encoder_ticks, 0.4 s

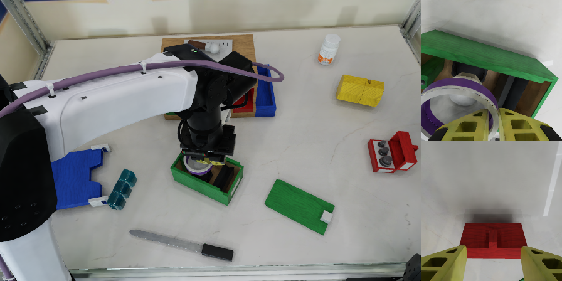R joints -32 105 79 -71 -13 65, 284 -434 88, 3 26 -97, -99 12 0, 42. L joints -46 110 88 -65 2 -34, 251 35 91, 0 -5 -100, -18 -98 5, 6. Camera -41 14 619, 54 4 -84, -1 -100 -5
1689,3239,2952,1240,1897,2788,42,1528,3295,3046,1303,2075,1660,6

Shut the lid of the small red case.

1689,3239,2952,1240,1897,2788,42,1529,3305,3044,1313,2075,1661,0
